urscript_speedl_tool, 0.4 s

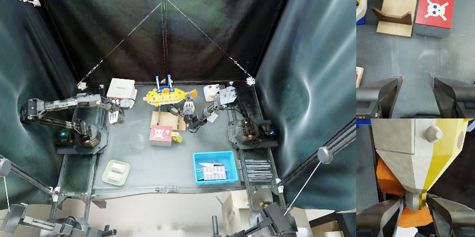R 79 1212 927, -8 -2 100, -2 -100 -2, 29. L -289 1181 727, 46 89 4, 8 0 -100, 40. Camera 1340, 1 85 53, 100 -1 0

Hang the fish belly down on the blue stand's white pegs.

speedl(in_tool([0.006, -0.002, 0.042, -0.02, 0.04, -0.02]), a=5) # right
rq_move(255) # right
speedl(in_tool([0.000, 0.000, 0.000, 0.00, 0.00, 0.00]), a=5) # left
rq_move(88) # left
